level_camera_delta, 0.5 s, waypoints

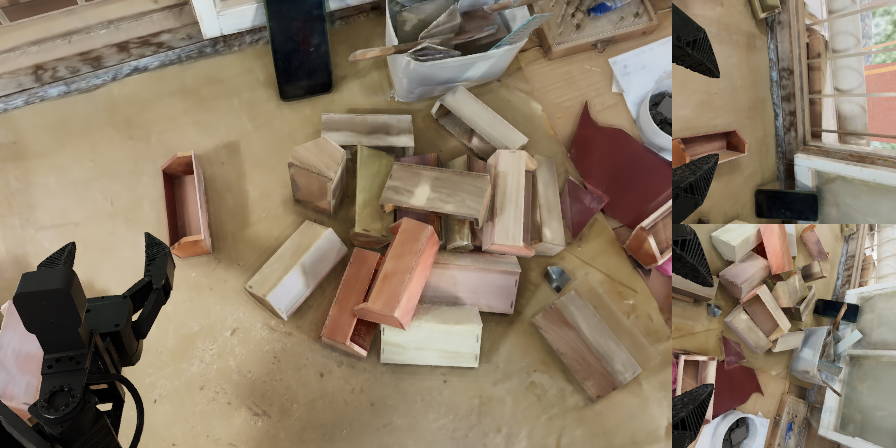R 395 744 250, -55 59 59, 74 1 68, 95. L -249 790 282, -11 46 88, 99 -2 13, 78. Camera 944, 0 94 35, 100 0 0

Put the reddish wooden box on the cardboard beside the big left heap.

L554601580435497493499
